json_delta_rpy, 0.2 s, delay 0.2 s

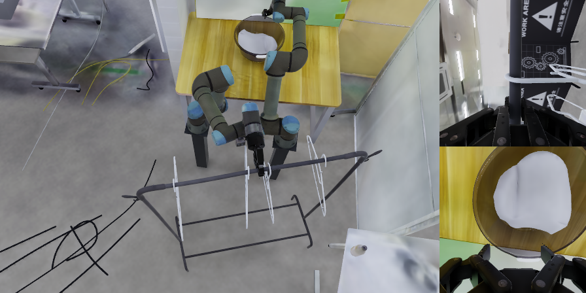R 787 -76 282, 28 13 -95, -29 96 4, 88. L -569 -133 790, -96 -30 -3, 2 2 -100, 20. Camera -1096 -58 2191, 40 8 -91, 18 -98 0

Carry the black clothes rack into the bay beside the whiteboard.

{"left": {"position": {"x": 17.0, "y": -36.7, "z": -0.7}, "rotation": {"roll": 0.0, "pitch": 0.2, "yaw": 3.5}, "grip": 0.00}}
